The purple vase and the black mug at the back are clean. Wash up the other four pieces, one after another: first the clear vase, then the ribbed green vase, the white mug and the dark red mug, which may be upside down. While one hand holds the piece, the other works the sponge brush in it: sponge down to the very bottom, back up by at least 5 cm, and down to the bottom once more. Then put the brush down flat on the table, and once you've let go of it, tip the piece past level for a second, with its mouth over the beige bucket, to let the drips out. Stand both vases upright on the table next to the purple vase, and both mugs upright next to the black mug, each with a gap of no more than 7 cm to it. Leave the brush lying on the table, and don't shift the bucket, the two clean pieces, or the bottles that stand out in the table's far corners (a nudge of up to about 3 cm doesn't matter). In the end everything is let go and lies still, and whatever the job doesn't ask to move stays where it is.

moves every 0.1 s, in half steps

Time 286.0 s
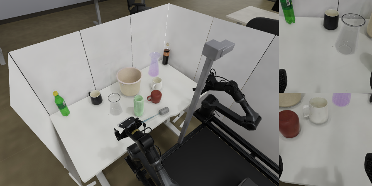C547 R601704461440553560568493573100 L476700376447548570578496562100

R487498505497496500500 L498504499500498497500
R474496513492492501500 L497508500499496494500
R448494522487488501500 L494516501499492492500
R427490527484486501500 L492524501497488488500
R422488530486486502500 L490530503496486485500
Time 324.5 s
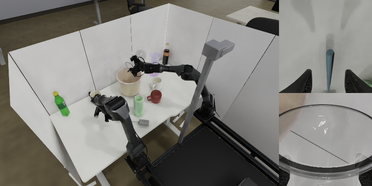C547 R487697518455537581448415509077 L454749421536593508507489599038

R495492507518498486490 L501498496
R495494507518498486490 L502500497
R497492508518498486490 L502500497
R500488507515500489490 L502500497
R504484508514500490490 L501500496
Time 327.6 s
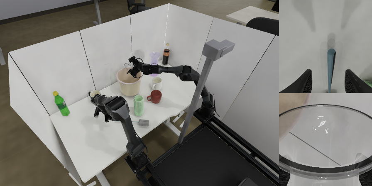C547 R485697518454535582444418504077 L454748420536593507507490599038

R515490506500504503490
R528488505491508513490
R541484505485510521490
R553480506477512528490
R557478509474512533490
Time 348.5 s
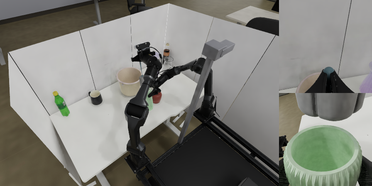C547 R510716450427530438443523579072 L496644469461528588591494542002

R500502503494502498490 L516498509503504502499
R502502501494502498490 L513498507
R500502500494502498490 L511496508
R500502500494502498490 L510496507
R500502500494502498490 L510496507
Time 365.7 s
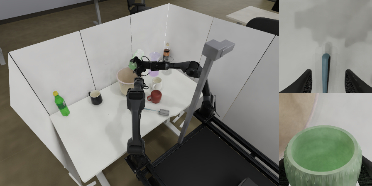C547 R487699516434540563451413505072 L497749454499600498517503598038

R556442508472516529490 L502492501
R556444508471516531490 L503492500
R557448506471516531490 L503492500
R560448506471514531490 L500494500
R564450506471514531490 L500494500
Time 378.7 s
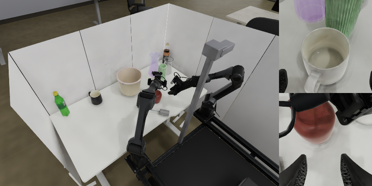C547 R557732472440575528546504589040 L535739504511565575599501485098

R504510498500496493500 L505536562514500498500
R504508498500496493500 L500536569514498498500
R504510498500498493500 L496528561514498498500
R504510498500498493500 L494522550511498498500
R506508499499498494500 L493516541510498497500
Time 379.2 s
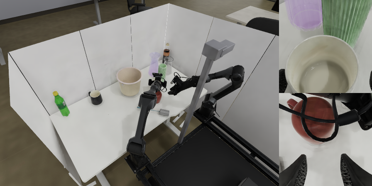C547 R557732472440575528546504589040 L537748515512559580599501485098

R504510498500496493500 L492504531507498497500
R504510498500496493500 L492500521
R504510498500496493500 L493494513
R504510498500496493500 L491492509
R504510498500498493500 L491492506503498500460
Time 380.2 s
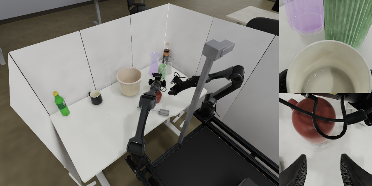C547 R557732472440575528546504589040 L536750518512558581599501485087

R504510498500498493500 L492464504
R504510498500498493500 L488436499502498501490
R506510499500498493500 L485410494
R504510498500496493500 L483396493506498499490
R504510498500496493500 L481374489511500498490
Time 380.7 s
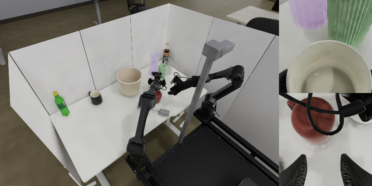C547 R557732472440575528546504589040 L535746516510562578599502485087

R504510498500496493500 L477362484514500498490
R504510498500496493500 L470360476516500499490
R504510498500496493500 L475388487514500498490
R504510498500496493500 L471394479514500498490
R504510498500498493500 L468396470513500499490
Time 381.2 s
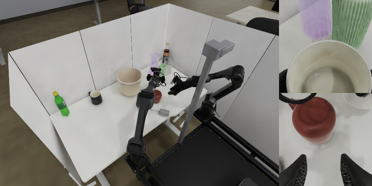C547 R557732472440575528546503589040 L531731510510561579599504485087

R504510498500498493500 L463390459513500499490
R506510499499498494500 L473398476516500499490
R504510498500496493500 L472398470517502497490
R504510498500496493500 L470400459516502499490
R504510498500496493500 L466398448516502502490
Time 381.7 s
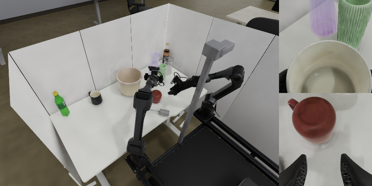C547 R557732472440575528546504589040 L526722502509561579599506484087

R504510498500498493500 L474408467517500497490
R504510498500496493500 L475410463517502497490
R506510499500498493500 L472414453518502498490
R506510499500496493500 L467412440517502500490
R504510498500498493500 L475422460516502499490
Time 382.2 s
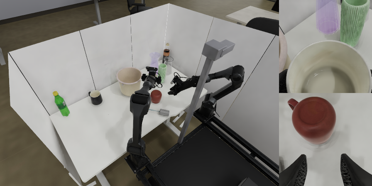C547 R557732472440575528546504589040 L520713489509559580598507484087

R504510498500496493500 L477426457516502499490
R506510499500498493500 L475430445516504499490
R506510499500496493500 L473434431516504499490
R504510498500498493500 L479438453516502499490
R504510498500496493500 L480444452517502497490
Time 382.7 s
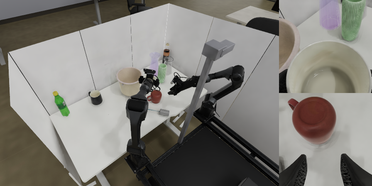C547 R557732472440575528546504589040 L516708477509558581598509483087

R506510499500498493500 L483450441515504496490
R506510499500496493500 L479454426514504498490
R504510498500498493500 L483454451514502498490
R495508494500494490500 L486462451515502496490
R486506492497494488500 L489470443515504496490
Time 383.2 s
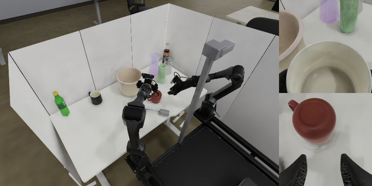C547 R556731472440575528546504589040 L513707463510557581598510481087

R479508492496492485500 L488478427513506495490
R489514492494492484500 L489474453512504497490
R473516486493490478500 L494478454512504497490
R453514476491488471500 L496484448513504495490
R437512472488488469500 L496492433512504494490
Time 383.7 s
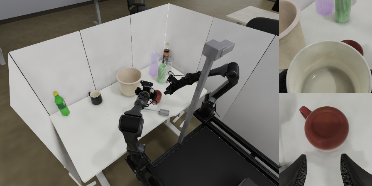C547 R549730470442578523542505591040 L512710450513557581597510477087

R460514481493490473500 L497486456512502494490
R461518479495490472500 L499488457512502494490
R451520475495490469500 L500488451515504493490
R438520470494488467500 L501494440515506493490
R456520479496490470500 L501490457512504494490
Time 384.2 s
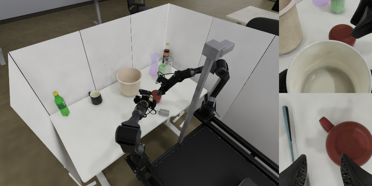C547 R533729465452587514536505593040 L510716436516557580597508476087

R457526477498490469500 L503490455513504495490
R453532474497490466500 L503490448513506495490
R442534468494490464500 L503496438515506493490
R462532478498492469500 L503492455513504495490
R465540477498492469500 L503492458513504495490
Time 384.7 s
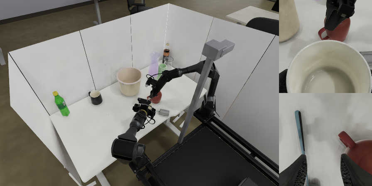C547 R520731461465593509531503595040 L509721423518556581596507474087

R459550475496492468500 L503492455513504495490
R448558473496490465500 L503496448513506495490
R466550478496492470500 L502494462512504497490
R477548481498492472500 L502492477511502495490
R480546483497492473500 L502486487510502497490
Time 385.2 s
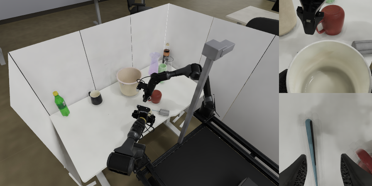C547 R509738457477597505528502596040 L509724414520554582596508471087

R482546484499492474500 L504482491511502495490
R489544485497492476500 L505482493508502496490
R495540487499492477500 L503484495508500496490
R498536489500492480500 L504482498508500496490
R504528491500494483500 L504482501508500496490
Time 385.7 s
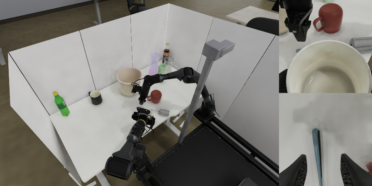C547 R503743455484599503526501597040 L509725411521553582595508471087

R507526493500494483500 L504482505508500496490
R507526493502494484500 L503482507506500495490
R506528492502494484500 L503484507505500496490
R506530492500494483500 L503482507507500497490
R507528493500496483500 L503482507507500497490
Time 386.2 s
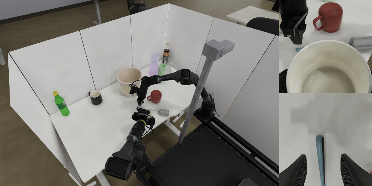C547 R500745454486599502524501597040 L509725411521553582595507471087

R513524495500496486500 L503482507507500497490
R518520496499496487500 L503482507507500497490
R518518496501496488500 L504480508507500497490
R520518497502496487500 L504480508508500496490
R520518497502496487500 L504480508508500496490
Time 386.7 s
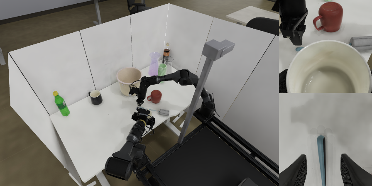C547 R500746454487599501524502597040 L509725411521554582596507471087

R520518497502496487500 L504480508508500496490
R517518497501496488500 L504480508507500497490
R517518497501498488500 L504480508507500497490
R518518498501496488500 L504478508508500499490
R518518498502496487500 L504478508508500499490
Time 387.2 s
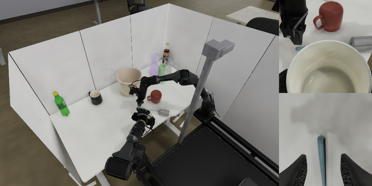C547 R500746453487599501524502597040 L509725411520554582596507472087

R518518498502496487500 L504478508510500497490
R518518498502498487500 L504478508508500496490
R518518498501498488500 L504478508508500496490
R518516498501498488500 L504478508510502497490
R522530493502496487500 L506478509508502499490
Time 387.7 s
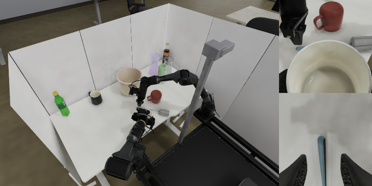C547 R500746454487599501524502597040 L509725411520554582596506472087

R526542491502496487500 L506478509508502499490
R527572490502496484500 L504478508510502497490
R523594489502496484500 L506478509510502497490
R520582492503496485500 L506478509510502497490
R518572496502496487500 L506478509510502497490
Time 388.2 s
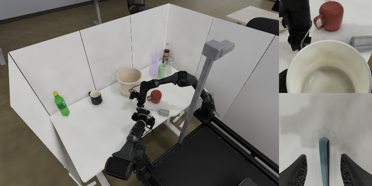C547 R501755452490600501522501597040 L509725411520554582596507472087

R516562499504496488500 L506478509510502497490
R514550500504496488500 L506478509510502497490
R519542501504496488500 L506476509510502497490
R519532501504496488460 L504480508507500497490
R519524501504496491460 L501484506
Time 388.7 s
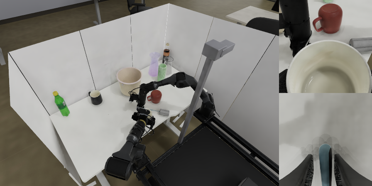C547 R501761452491600501522501597024 L509725411521553582596506471087

R519522501504496491476 L501484506
R519522501505496489495 L501484506
R520520500504496488500 L501484506
R520520500503496490500 L501486506
R520520500503498490500 L501486506
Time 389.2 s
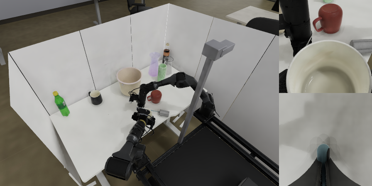C547 R500761452491600501522501598001 L509725411521553582596507471087

R518506503503498490499 L502486511
R517492504504498491499 L502486514
R510466517504500498499 L504488525
R501442530504504505499 L506488533502500497490
R496432537504504508499 L506486536
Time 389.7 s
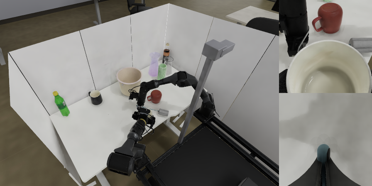C547 R499755453486599502523502597001 L510726413521554582595506471087

R499430543504506508499 L505486545
R501430547504508508499 L503490551503502495490
R502430548504508508499 L504492557501502496490
R506452536505506503499 L504488542
R509452536504506505499 L505490545503504495490
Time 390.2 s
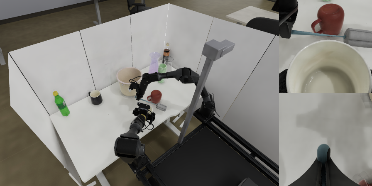C547 R496740461475597504528503596001 L510727421523555580595505469087

R508446537503506507499 L501494550502502494490
R507432545505506511499 L500496559500502493490
R507450535504506505499 L501492547502502494490
R508448533505504506499 L499494546503504492490
R509444536504506508499 L498500550503504492490
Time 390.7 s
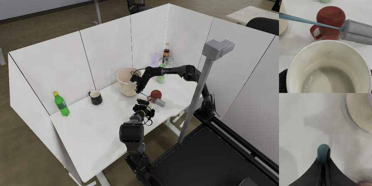C547 R495729466467594507532504595001 L511729429527556578594502467087

R511432540505506511499 L498502558503504492490
R510450534504506508499 L497496545503502495490
R511448533506504509499 L496496547503504495490
R513442534505504511499 L494502550502504494490
R514430539507506515499 L494504557503506492490
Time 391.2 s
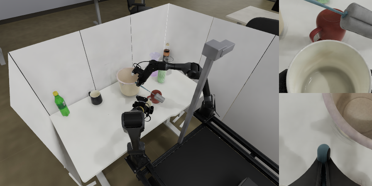C547 R495716473457590511535506593001 L511732437532556576593498463087

R512450531506504509499 L496500544503504492490
R512448528506504509499 L496498544503504492490
R514442529506506512499 L494502547504504491490
R516426533508506516499 L494504553503504490490
R513444526506504512499 L494500540503502492490
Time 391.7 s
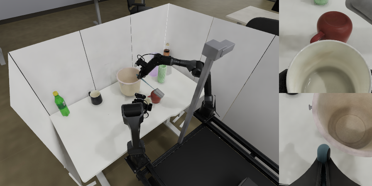C547 R497701479446583516539507592001 L510736447538555574591492459087

R514444525508504513499 L494496535503502492490
R515438523510504514499 L493498534505502493490
R520426524510504517499 L493498537503502492490
R516450519507504510499 L494496530503502495490
R515450513508502513499 L495492524
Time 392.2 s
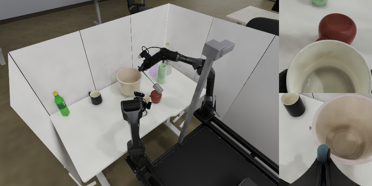C547 R498686482435573521540509591001 L510738452542554573589489456087

R514442505510500517499 L496492519
R515430503512500521499 L494492518503498495490
R507432483513496526499 L494490515503498495490
R497442463515492528499 L495488514
R493464465512492521499 L495486511
